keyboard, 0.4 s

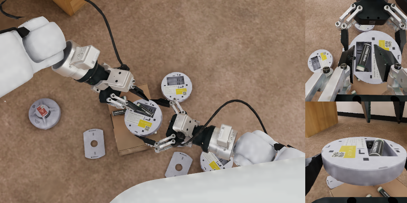R -29 975 263, -92 18 35, 36 -1 93, 97. L -23 923 281, 67 70 -25, -36 1 -93, 30. Camera 1192, 0 95 30, 100 0 0

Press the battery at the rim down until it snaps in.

R> r1 x41 L> a3 f3 s1 i1 e2 j2 x13
